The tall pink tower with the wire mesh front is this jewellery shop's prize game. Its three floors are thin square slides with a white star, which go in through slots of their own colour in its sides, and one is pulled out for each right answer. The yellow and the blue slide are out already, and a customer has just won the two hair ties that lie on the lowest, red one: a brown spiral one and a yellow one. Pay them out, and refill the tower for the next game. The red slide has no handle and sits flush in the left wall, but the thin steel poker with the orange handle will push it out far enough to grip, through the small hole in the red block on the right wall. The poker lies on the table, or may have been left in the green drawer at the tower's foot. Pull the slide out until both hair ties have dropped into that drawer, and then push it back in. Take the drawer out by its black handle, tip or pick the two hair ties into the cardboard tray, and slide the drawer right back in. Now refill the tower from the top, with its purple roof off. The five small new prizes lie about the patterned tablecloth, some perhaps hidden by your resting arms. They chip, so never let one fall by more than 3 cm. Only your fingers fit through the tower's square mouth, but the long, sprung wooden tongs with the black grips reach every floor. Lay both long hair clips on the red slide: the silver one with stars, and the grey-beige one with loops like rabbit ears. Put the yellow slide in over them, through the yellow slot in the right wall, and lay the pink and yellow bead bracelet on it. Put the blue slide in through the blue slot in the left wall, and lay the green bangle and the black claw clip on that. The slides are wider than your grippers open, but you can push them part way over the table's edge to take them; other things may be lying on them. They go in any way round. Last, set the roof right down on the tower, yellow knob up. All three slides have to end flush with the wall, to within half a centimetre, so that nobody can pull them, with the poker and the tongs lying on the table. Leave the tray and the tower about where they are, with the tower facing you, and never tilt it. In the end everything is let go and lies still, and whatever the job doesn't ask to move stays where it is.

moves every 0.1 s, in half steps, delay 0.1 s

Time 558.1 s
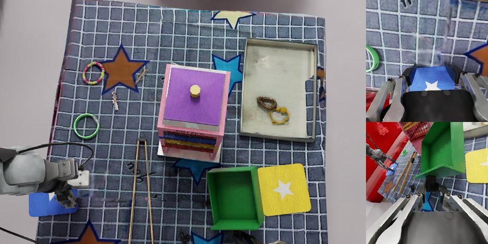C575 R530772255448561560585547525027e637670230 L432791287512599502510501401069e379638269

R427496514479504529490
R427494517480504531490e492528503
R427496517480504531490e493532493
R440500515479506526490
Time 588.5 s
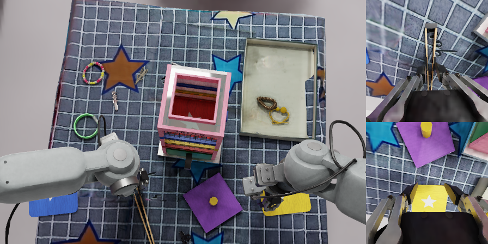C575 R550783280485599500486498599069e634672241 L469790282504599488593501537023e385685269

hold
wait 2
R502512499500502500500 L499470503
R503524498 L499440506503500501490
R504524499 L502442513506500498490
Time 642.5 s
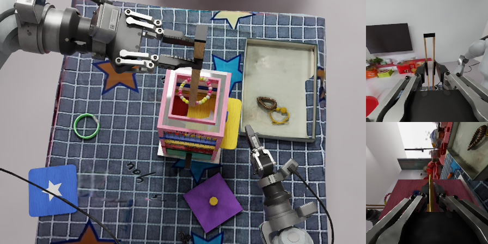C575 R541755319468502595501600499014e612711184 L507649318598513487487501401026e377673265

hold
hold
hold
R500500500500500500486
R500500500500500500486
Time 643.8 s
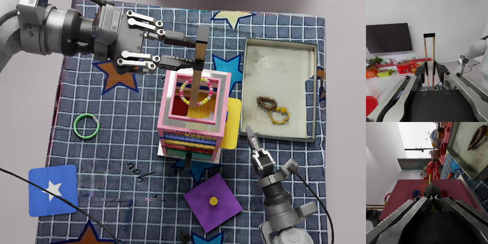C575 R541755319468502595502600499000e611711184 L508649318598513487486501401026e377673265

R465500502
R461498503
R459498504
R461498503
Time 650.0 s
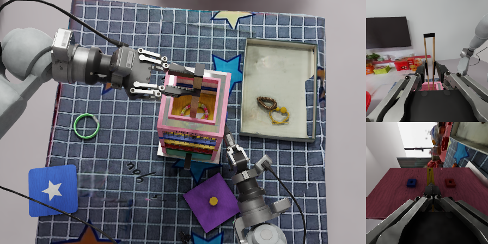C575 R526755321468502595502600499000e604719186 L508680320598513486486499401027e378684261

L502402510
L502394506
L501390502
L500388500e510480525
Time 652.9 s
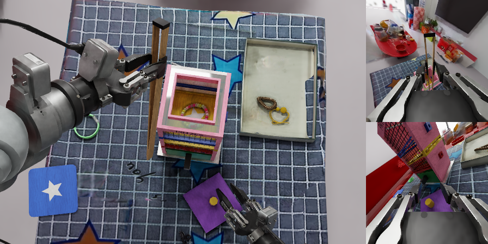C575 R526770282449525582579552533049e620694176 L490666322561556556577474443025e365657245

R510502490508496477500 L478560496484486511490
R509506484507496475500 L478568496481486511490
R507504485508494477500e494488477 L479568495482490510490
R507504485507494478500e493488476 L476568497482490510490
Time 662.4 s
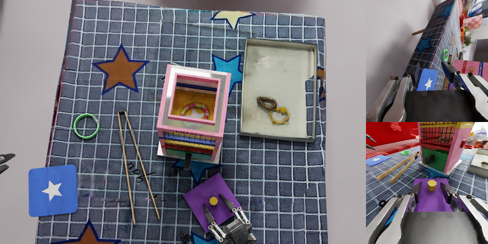C575 R519782276454541579586499551049e612699168 L387781298560562551550422536055e361655223

L502526457520480479500
L507530454518482480500
L510528459521480481500
L513528459521480481500e513582498
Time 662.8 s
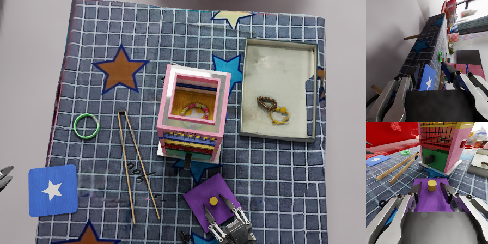C575 R519782276454541579586499551049e612699168 L388784293560544567533410529055e362664226

L516528457519482482500e519588485
L511524463522480482500
L507518475512488489500
L508516480510490490500
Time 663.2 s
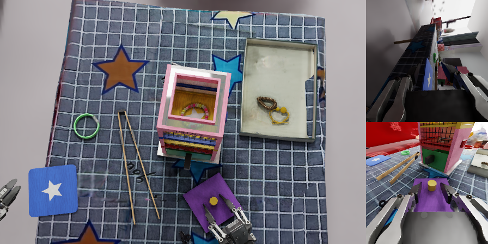C575 R519782276454541579586499551049e612699168 L392789286555525580517403518055e366681225

L503506486516486489500e520556466
L516518477514488488500e524560437
L499508488507492495500
L491504494508492497500
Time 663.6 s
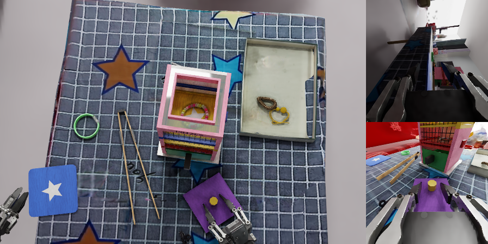C575 R519782276454541579586499551049e612699168 L395791282550513585508401511055e370692218

L498502497509492496500
L500508490510490493500
L499504491510490493500e532540434
L493504493510488493500
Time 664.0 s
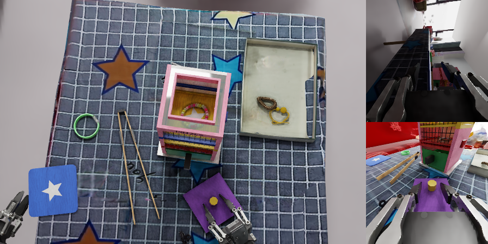C575 R519782276454541579586499551049e612699168 L397792280547506588503400505055e374698208

L492502496507490495500
L488500501504494499500
L494500502
L495500503
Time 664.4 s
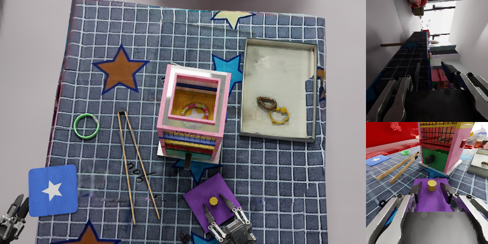C575 R519782276454541579586499551049e612699168 L397793279543501590500400501055e379703200

hold
hold
hold
R500500500500502500460 L506500520500500500475
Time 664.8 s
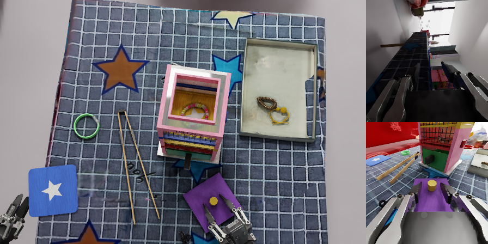C575 R519782276454541579586499551049e612699168 L396793279543501590501400501055e379703200

R500500500500502500460 L514500534500500500475
R500500500500502500461 L512496531500500500482
R502500499500500500480 L508494526501498502495e505502489
R501500497500500500481 L507496524e509506484
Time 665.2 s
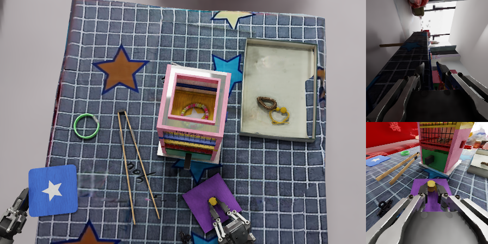C575 R519782276455541579586499550020e612699168 L399793284543502590501400501030e379703201

R502500499500500500481 L504496524
R502500499500500500481 L505498521
L505498514
L506498513
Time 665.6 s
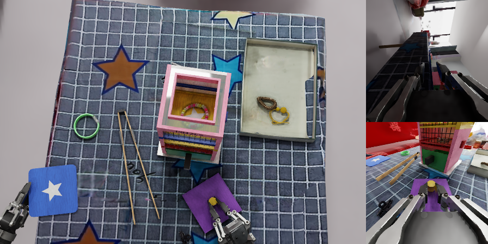C575 R519782276455541579586499550020e612699168 L400793288542501591501400501030e380704199

L506500515e511508488
L507498517e511510485
L501496516
L501498509
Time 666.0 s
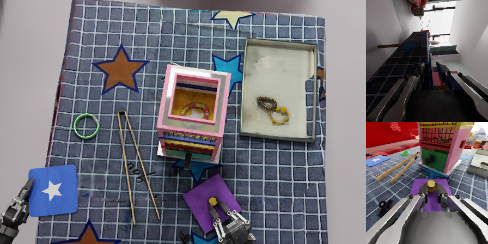C575 R519782276455541579586499550020e612699168 L401793290543501590501400501030e381705197

L501498504
hold
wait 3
R504470502500498500490 L499500503500500500470
R507442507500496500490 L499500503500500500470
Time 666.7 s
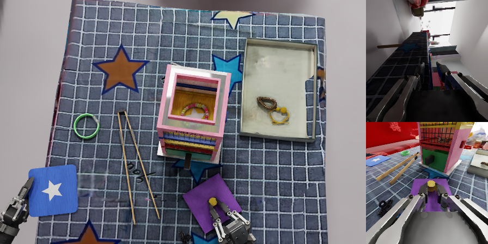C575 R519782276454541579586499551020e613698168 L401793291542501591501400501025e381705197

R504440512 L501500502500500500481
R516448523507488503490
R533452530507480503490
R542454539507478500490 Le510508486
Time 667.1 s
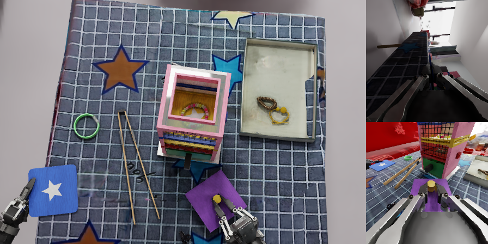C575 R524771279447540575582499558020e622689174 L401793291542501591501400501004e382705197

R537452540508478502490 Le511508485
R541452542508476502490 L494500499
R544460542508476502490
R545462544507476500490
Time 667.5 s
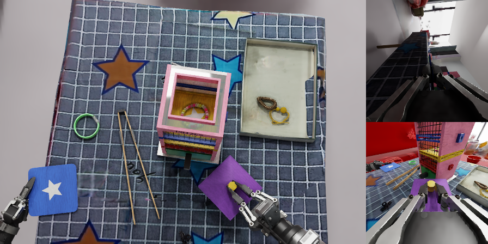C575 R531762285434535566571499571020e632678187 L401793291542501591501400501004e383706195

R547462543507476500490
R545460544507478500490 Le511506488
R547462543507478500490 Le511508485
R545456544507476500490 L494498499
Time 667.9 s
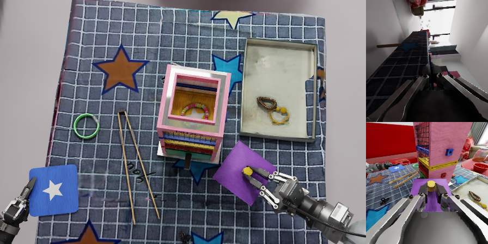C575 R539754292423532555557498582020e637670197 L402793291543501590501400501004e384706194

R546458546509478499490
R545456547509478499490
R543454548506478498490
R544452552506480498490
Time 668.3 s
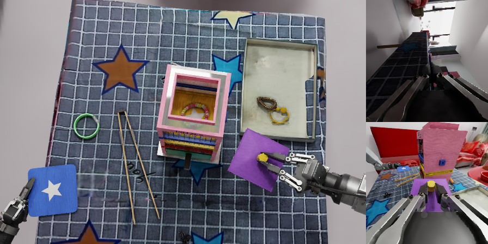C575 R547746298414531541541495591020e638670202 L401793291542501591501400501004e384707193

R538448551506482498490 Le510508490
R535444551503482498490 Le512508489
R531442549503482498490
R527440552502486496490
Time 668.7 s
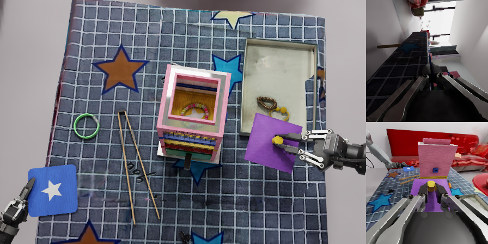C575 R553737305410531529529494596020e637676205 L401793291542501591501400501004e385707192

R523440550498488494490
R516442545498490494490
R510460532501494497490
R506468523501496497490 Le510508493
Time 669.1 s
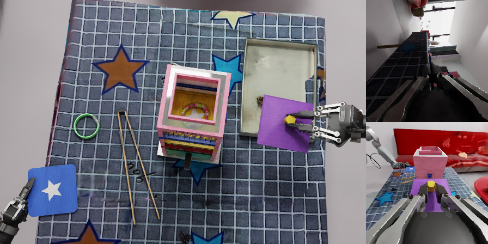C575 R558725314409535520520494598020e635682213 L401793291542501591501400501004e386707191

R504474519497496495490 Le510508490
R503470522498498497490
R503474518498498497490e503488522
R502482513e505484521
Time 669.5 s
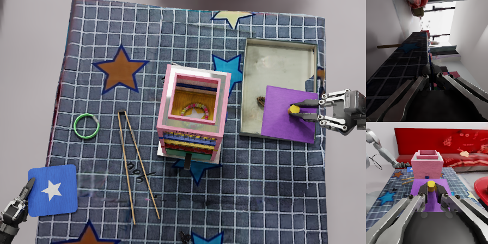C575 R558721317409538518518496598020e635683217 L401793291542501591501400501004e387708190

R502484510499498498490
R503486508497498499490
R502486510499498498490 Le510508493
R501486512e503488515 Le511508492
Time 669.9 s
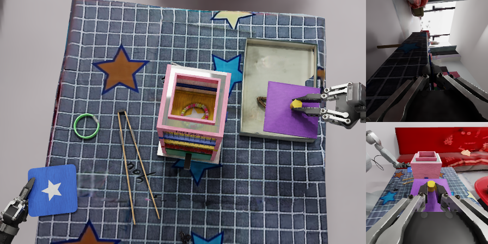C575 R559718318410540516517498599020e635681220 L401793291543501590501400501004e387708190

R500486510499498498490e505484514
R503494505
R501496502
hold
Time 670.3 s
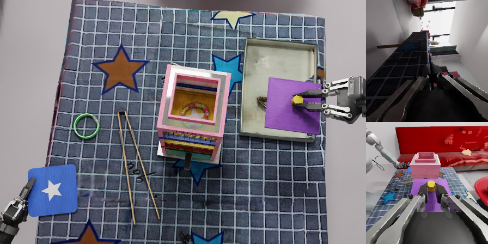C575 R559716320410541515516498599020e636680222 L401793291542501591501400501004e387707188

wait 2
L504466502
L507432507
L532420529502506499496
L559426549502510499496
